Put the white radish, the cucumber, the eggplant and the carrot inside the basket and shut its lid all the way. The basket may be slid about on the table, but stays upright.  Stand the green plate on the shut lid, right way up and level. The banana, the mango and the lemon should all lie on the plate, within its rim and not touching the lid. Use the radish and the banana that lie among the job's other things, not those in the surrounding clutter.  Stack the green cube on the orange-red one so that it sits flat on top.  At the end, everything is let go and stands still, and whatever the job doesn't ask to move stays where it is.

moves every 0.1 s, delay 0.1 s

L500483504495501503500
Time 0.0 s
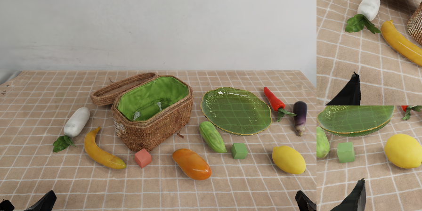C543 R587603292507540591599506490100 L438604290510540591594466504100

L500467507490502506500
L500451518486503509495
L500446527484505511495
L500451538483506512495
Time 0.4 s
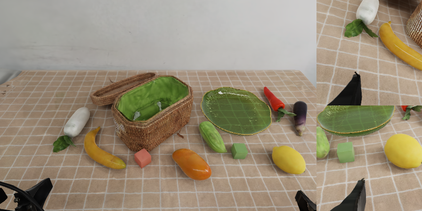C543 R587603292507540591599506490100 L438591294510553584596473506096

L499456544482506512500
L499469545483506510500
L500479543485505507500
L500486540487505506500
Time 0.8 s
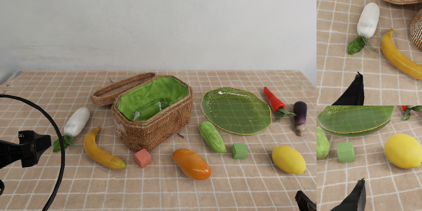C543 R587603292507540591599506490100 L437578310507570571599487504093

L500491541488505506495
L500494542488505505495
L499497542488505505500
L498502542488505505500
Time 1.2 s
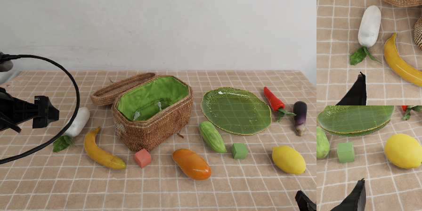C543 R587603292507540591599506490100 L437576324506580560600492500089

L498507542488506505500
L498509541489506504500
L497513540489505504495
L497516539489505503495
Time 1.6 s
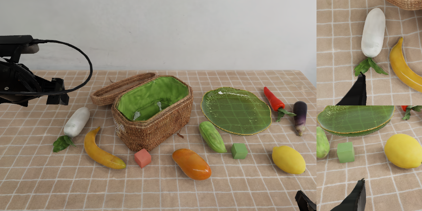C543 R587603292507540591599506490100 L436580338505587549600497496086

L497518538489505503500
L497521536490505503500
L497524535490505503500
L497526533490505503500
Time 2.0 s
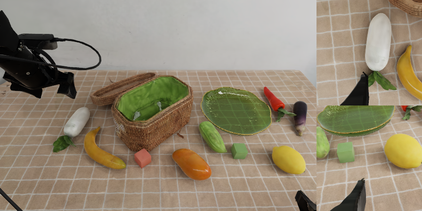C543 R587603292507540591599506490100 L435587350505592539600499491084

L496529531490505502500
L496530528490505502500
L496528524491505502500
L497522517493504502500
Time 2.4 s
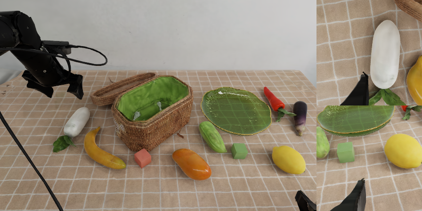C543 R587603292507540591599506490100 L434596359505595529599499487084

L497517513495504501494
L497514510496503501494
L498513508496503501500
L498512507496502501500
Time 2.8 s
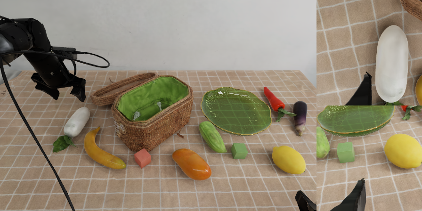C543 R587603292507540591599506490100 L433602363504597525599499484079

L499509505497502501500
L499508504497502500500
L499507504
L498507504
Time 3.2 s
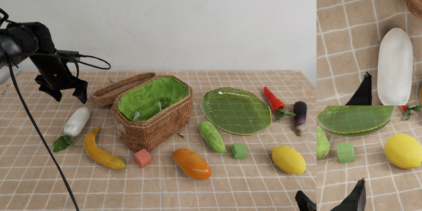C543 R587603292507540591599506490100 L432605365504597522599499483079

L499507504498501501500
L500504503
L500502501
hold
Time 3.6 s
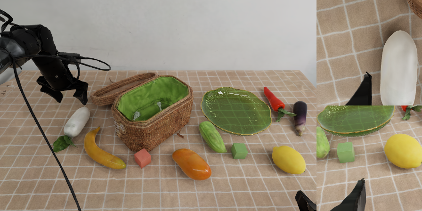C543 R587603292507540591599506490100 L432607366504598521598499483079

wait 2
L501513502
L501527505499499500500
L501537507
L502539506500498500500
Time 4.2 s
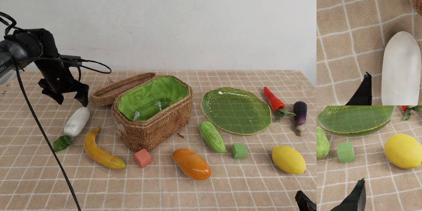C543 R587603292507540591599506490100 L432613367504598520599499483079

L502534505
L502521504
L503517503
L504515502501499500500
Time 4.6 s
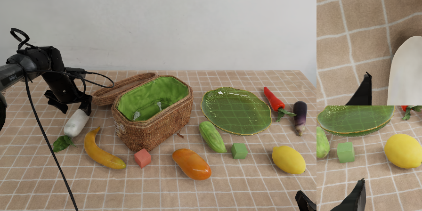C543 R587603292507540591599506490100 L431622367504598520599499484079

L504515501
L504514501
L504513501
L505512501
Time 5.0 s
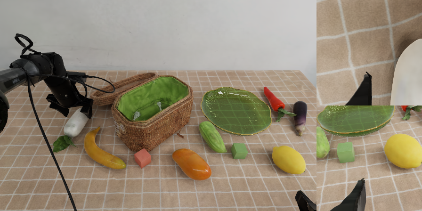C543 R587603292507540591599506490100 L431626368504598520599499486079

L505512500500499500500
L505511500
L504509500
L504506500
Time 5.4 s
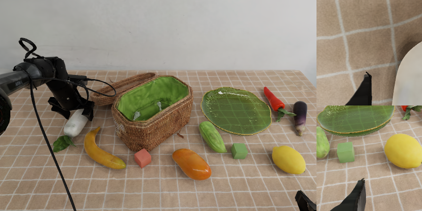C543 R587603292507540591599506490100 L432628368503598520599499487079

L504504501
L504503500
L504502500
L504502500
L503502500
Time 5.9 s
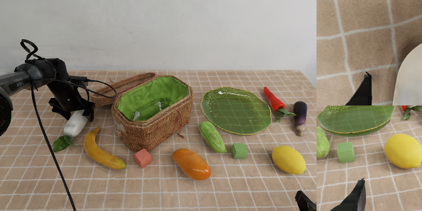C543 R587603292507540591599506490100 L432629368503598520599499486079

L502501500
hold
hold
hold
R502486503497501500500 L500500500500500500460
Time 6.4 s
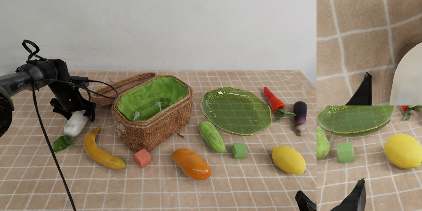C543 R587603292507540591599506490100 L433629368503598520599499486072

R504471505495502500500 L500500500500500500460
R504471505496502501500 L500500500500500500460
R505467509495503500495 L500500500500500500460
R507466512493504500495 L500500500500500500460
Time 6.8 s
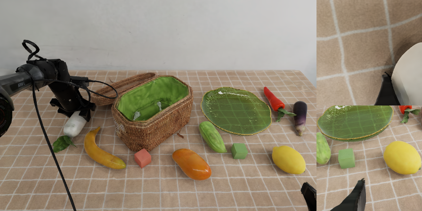C543 R588596294508545589599508487098 L433629368503598520599499486047

R506466514493503499500 L500500500500500500460
R507465518493503500500 L500500500500500500460
R508466522492503500500
R508468522493503501500
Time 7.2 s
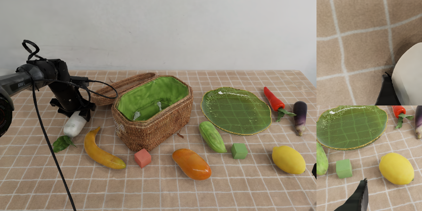C543 R590584299511552584598506483096 L433629368503598520599499486047

R510467529492503501494 L500483499
R512466536491503501494 L500465497
R513470539491503501494 L506454496501502500490
R513475539492503501500 L512447496503504500490
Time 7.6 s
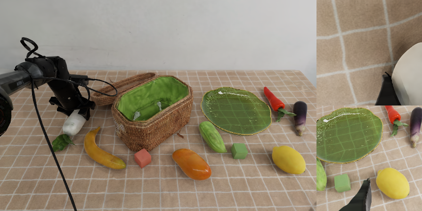C543 R593573309513560579598506479089 L433624367503598519599499486047

R513481534493503501500 L515452496504505500490
R513486533493503501500 L523459497505508500490
R513489533493503501500 L529463497506511500490
R514490534493502501500 L534464497507513499490
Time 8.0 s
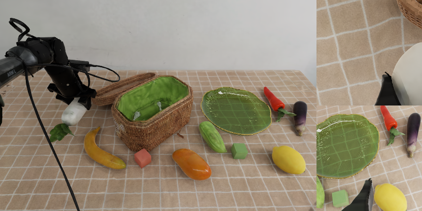C543 R597568322515568572597505475087 L441610366505597524597500478047

R511493525495502501500 L526471498506510499490
R512495525496502501494 L526471496506510499490
R513497528495502501494 L529470495507510499490
R515497533495502501500 L535466493508512498490
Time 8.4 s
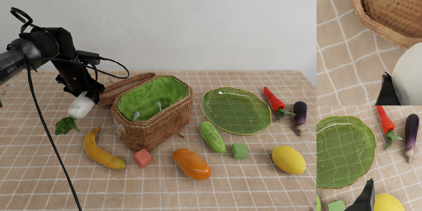C543 R601568330515572567596505473082 L448604366507595529595502468047

R512498525496501501500 L528473494506510498490
R512501525496501501500 L528474494506510498490
R514503527495502501500 L531473494507510498490
R516504532495502502500 L536468492508512498490
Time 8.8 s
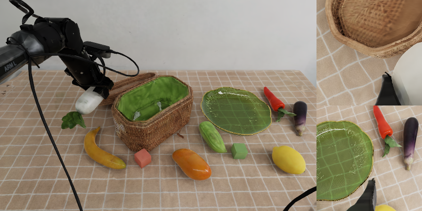C543 R604568339515576563596505471082 L457597365511594533591504458047

R513503524496502501500 L529473494507510498490
R514505523496501501495 L531476499507510497490
R515508526495501501495 L536477505508511497490
R518510530495502502500 L543475507509512497490
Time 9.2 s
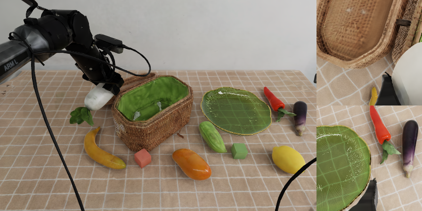C543 R610571349515580558595505468077 L469589364517591539584507447047

R513508522496501501500 L534481506508510497490
R513510521496501501500 L532490511506509497490
R515512523496501501500 L534496517506508497490
R518515527496502502500 L540499522506509497490
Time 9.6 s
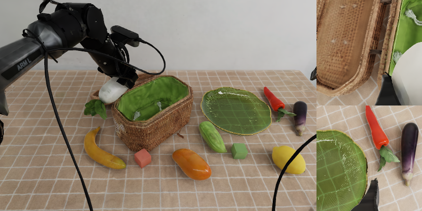C543 R614576357515583553594505467077 L480587368522588542579509439047

R514512520496501501500 L532498516505507497490
R514513518496501501494 L531501516505507497490
R515515519496501502494 L533504518505507497490
R518519523496501502500 L538506521506508497490
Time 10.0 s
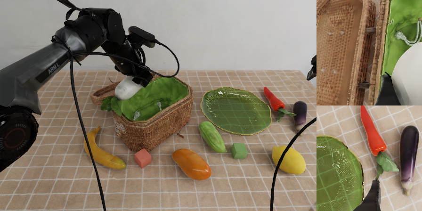C543 R617581363514586549594505465072 L488590374526586544575511435047

R514515517497501501500 L531504515505506498490
R515519517496501501500 L527512511502505498490
R517522519496501502500 L524518510500505499490
R519524519496502502500 L522521510500504500490
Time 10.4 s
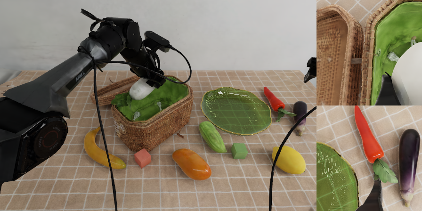C543 R622588370513588545593505463072 L498596378529585544571512431047

R520528518495502502500 L516527506497503501490
R518528516495501502500 L509527501495502502490
R516525514496501502500 L503523499495501502490
R512518509497500501500 L501515499496501501490
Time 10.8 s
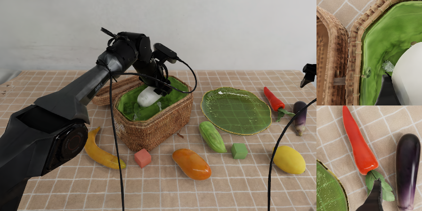C543 R628600375511591539592505461072 L501608380527588539569510428047

R510514507498500501494 L500510500
R509511506499500501494 L501508500498501500490
R508509505499501501500 L501507500
R507508504 L501506500
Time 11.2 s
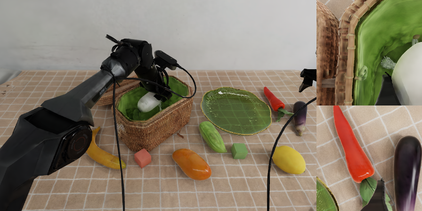C543 R630604377510592537592506460066 L501611379526589537569509428047

R506507503499500501500 L501504500499501500490
R506506503 L501503501
R506505503499500500500 L501503501
R506505502 L501502500
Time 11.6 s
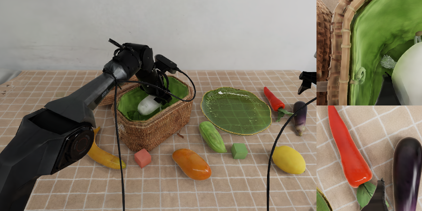C543 R631607378510593536591506460066 L501614379526590535569509428047

R505504502499500500500 L501502500500500499490
R505502501 L501499501500500499514
R504499500 L501496501500500499514
R504498499 L501495501501501499512
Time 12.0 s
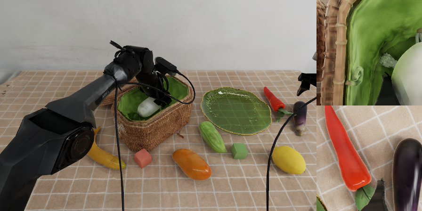C543 R632609379509593535591506460066 L501616379526590535569508428058

R503497500 L501495501
R503497500 L500495501
R503498500 L500495501
R502499500 L500496501
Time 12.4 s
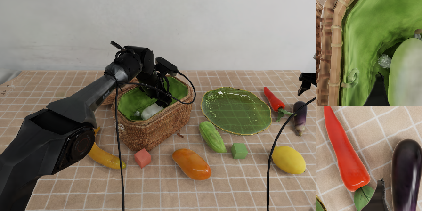C543 R632608379510593535591506460066 L501616379526590535568508428059

L500496501
L500496501
L499496501
L499496501
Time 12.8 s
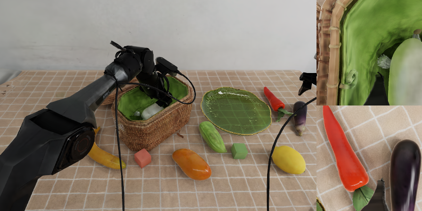C543 R632608379510593535591506460066 L502616379526590535568508427059

L500497501
hold
hold
hold
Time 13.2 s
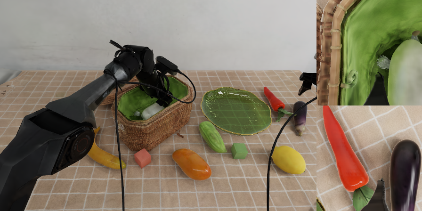C543 R632608379510593535591506460066 L502615379527590535568508427059

R502514504498502503506 L500489501501499499500
R504528509496503505506 L500478500502500499500
R504528507496504505500 L499479499502500499500
R502530505497503504500 L499475498503500498500
R501526504498503503500 L499475498503500498500
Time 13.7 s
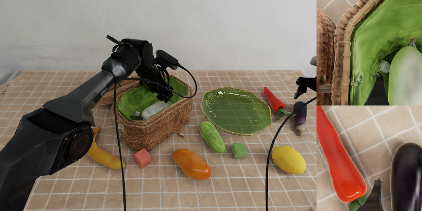C543 R634617381507595530591507458071 L502608380528588539568510427059

R501523506499502502500 L499476497503500498500
R501516507 L499484498
R501513506 L499487498502500499500
R500510506 L499490498502500499500
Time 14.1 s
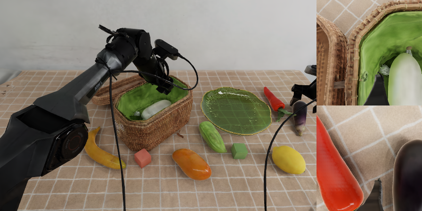C543 R634624381506596528590507457071 L503600380531585543568511428059

R500509506 L499490497
R500511505 L499491499502500499500
R499512504500501502500 L499493499
R499513503 L500494499501500499500
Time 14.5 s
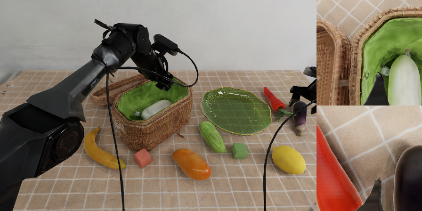C543 R634627382506596529590507457071 L502596380532584545569512428059

R498511503 L500494499501500499500
R499508502 L500493499502500499500
R500504502 L499496499
R500503502
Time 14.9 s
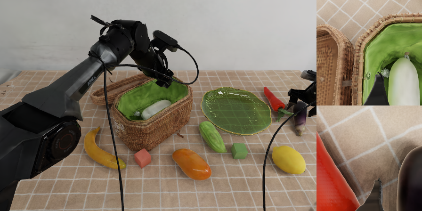C543 R634629383505596528590508457071 L502593380533582547569513429059

R499502502 L500503499
R499502502 L500504499
R499502502 L500504499
R499502501 L500502499
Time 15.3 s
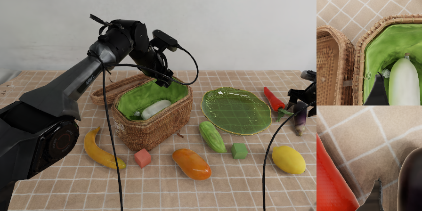C543 R634630383505596528590508457071 L502594380533582546569513429059

R499501501 L500501500
hold
hold
hold
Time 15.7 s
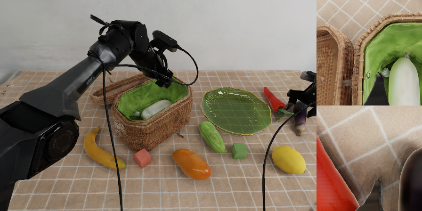C543 R634630383505596528590508456071 L502594380533582546569513429059

R500499501500500500495
R500499500500500500495
R500499500500500500490
R500499500500500500490
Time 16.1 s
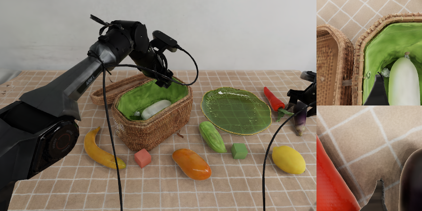C543 R634630383505596529590509456063 L502594380533582546569513429059

R500499500500500500490
R500499500500500500490
R500499500500500500490
R500499500500500500490
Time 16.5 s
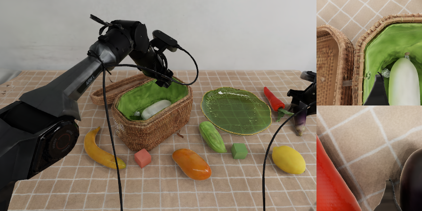C543 R634630383505596529590509456048 L502594380533582547569513429059

R500500500500500500490
R500500500500500500490
R500500500500500500490
R500500500500500500490
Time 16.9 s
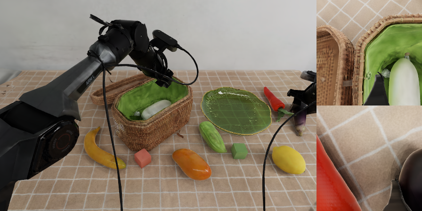C543 R634630383505596529589509456040 L502594380533582547569513429059

R500500500500500500490
R500500500500500500495
R500500500500500500495
R499485498500500499495
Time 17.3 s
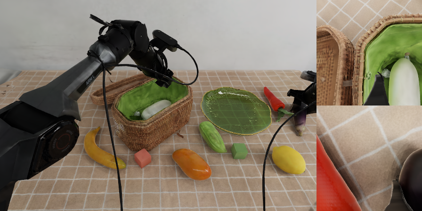C543 R634630383505596529589509456040 L502594380533582547569513429059

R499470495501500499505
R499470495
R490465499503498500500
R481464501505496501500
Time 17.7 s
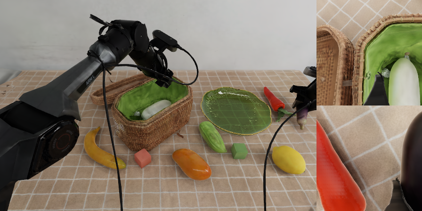C543 R634623382505595530589509456035 L502594380533582546569513429059

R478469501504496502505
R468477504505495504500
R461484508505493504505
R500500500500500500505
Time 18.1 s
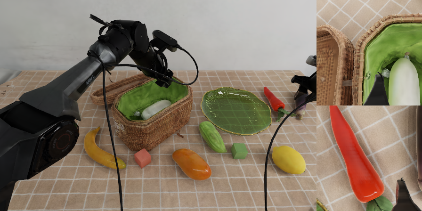C543 R626614383500594534590515459030 L502594380533582546569513429059

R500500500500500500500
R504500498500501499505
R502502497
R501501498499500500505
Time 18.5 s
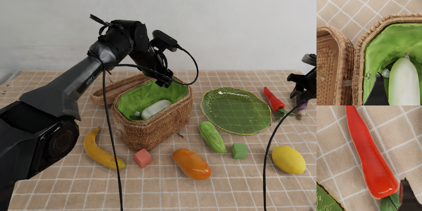C543 R625615384499594535590515460022 L502594380533582546569513429059

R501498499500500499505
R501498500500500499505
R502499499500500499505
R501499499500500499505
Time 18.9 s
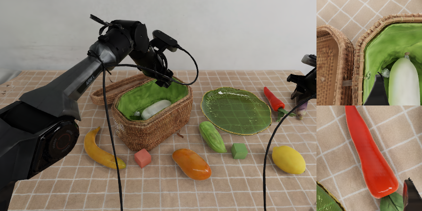C543 R625614384499594535590516460016 L502594380533582546569513429059

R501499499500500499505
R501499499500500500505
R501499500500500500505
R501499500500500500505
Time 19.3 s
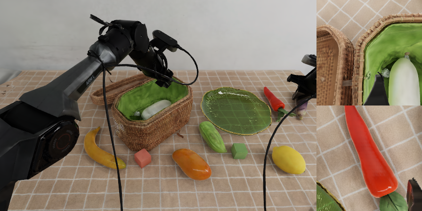C543 R625614383500594535590515460009 L502594380533582546569513429059

R500499500500500500505
R500500500500500500505
R500500500500500500505
R500499500500500500505
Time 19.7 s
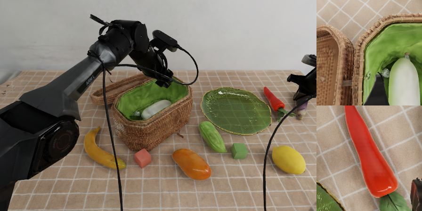C543 R625614383500594535590515460001 L502594380533582546569513429059

R500499500500500500505
hold
hold
R508497502501501496536
R516495503501503493536
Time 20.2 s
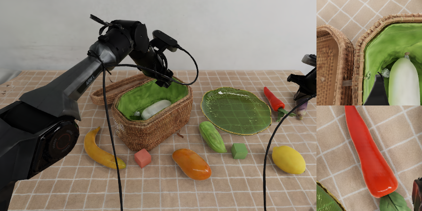C543 R625614383500594535590515460012 L502594380533582546569513429059

R521492504501504491540
R522493504502505491522
R519498502500504493510
R514503501499503495500
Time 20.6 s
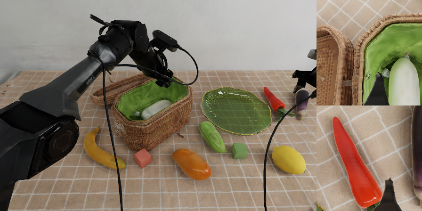C543 R632610385511592537590507457053 L502594380533582546569513429059

R512502502500503496514
R510503500500503496514
R510503500500503496507
R510502501500502496500
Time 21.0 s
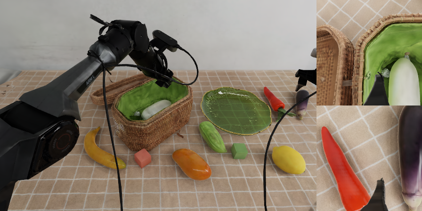C543 R635609385517591537589502454067 L502594380533582546569513429059

R510501502500502496500
R509500503501502497500
R506503502
R503506500
